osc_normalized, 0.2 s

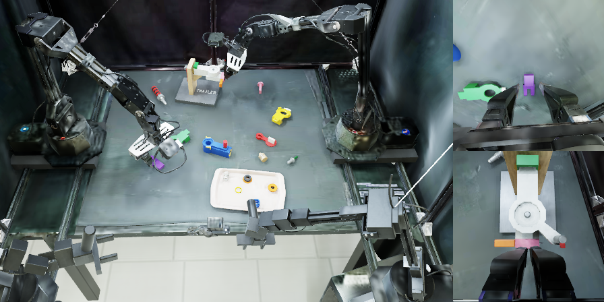R 251 -46 113, 10 41 -90, 98 -22 1, 0. L -79 184 41, -5 -6 -100, -73 68 0, 44. Camera -883 -16 1017, 65 -2 -76, -2 -100 0

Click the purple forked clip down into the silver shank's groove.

[0.000, 0.000, 0.000, 0.000, 0.000, 0.000, 1.00, -0.004, -0.007, -0.028, 0.000, 0.000, 0.000, -0.48]
